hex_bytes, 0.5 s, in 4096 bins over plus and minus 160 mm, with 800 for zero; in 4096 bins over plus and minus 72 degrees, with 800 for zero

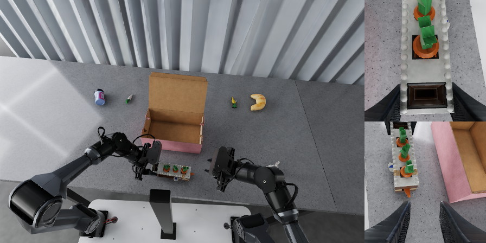R 118 671 264, -60 70 39, 31 -25 92, 31. L -88 772 295, 53 85 -4, -15 5 -99, 46. Camera 834, 2 83 56, 100 -3 0

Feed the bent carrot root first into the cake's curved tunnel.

800800800800800800AFF7FE8008038047FD809FFF
